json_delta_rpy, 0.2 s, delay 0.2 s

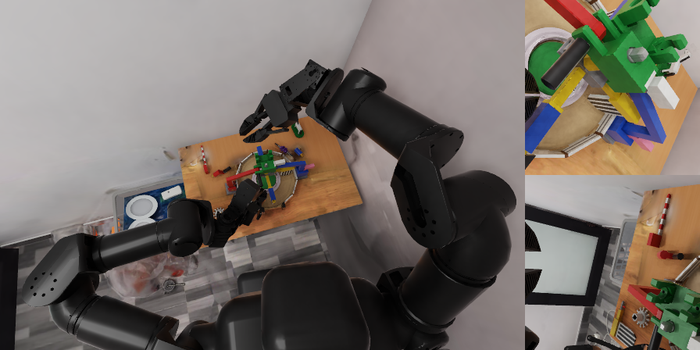R 470 55 322, -12 75 -65, -95 -29 -15, 14. L 360 35 109, 50 -51 -70, -71 -70 0, 2. Camera 163 52 908, 31 -4 -95, -15 -99 -1

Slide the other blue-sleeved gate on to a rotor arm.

{"right": {"grip": 0.16}, "left": {"position": {"x": -0.3, "y": -4.8, "z": 0.3}, "rotation": {"roll": 0.2, "pitch": -0.4, "yaw": 3.7}, "grip": 0.01}}
